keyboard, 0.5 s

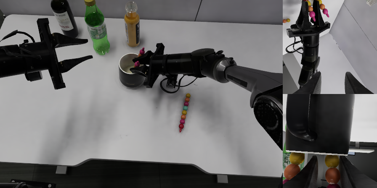R -16 594 383, -81 51 29, -30 8 -95, 26. L -131 408 305, 81 37 45, -20 -55 81, 29. Camera 703, 0 90 43, 100 0 0

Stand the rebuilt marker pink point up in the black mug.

R> d26 r15 s11 l1
